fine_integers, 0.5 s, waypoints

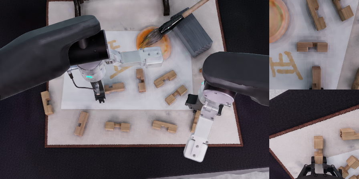R 353 -162 22, 1 1 -100, 37 93 1, 18. L 419 97 20, -1 0 -100, -99 -16 1, 17. Camera 143 -5 860, 31 1 -95, -3 -100 -2
35252,-16230,2241,5884,30806,101,1751,41915,9664,2038,23876,-20294,-199,1733

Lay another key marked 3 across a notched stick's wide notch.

35929,-14734,7600,8697,30902,3805,0,41371,9166,6720,23601,-22292,3970,0
